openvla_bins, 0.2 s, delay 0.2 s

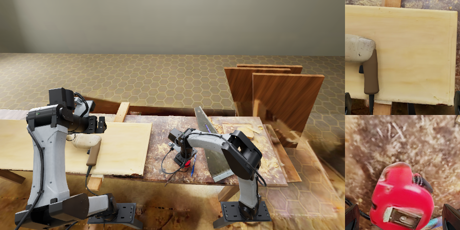R 72 257 841, 2 65 76, 67 -57 47, 80. L -341 52 639, -2 19 98, 100 -3 2, 98. Camera 838, -2 -66 -75

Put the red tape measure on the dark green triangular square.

128 128 128 128 128 128 208 128 128 128 128 128 128 255
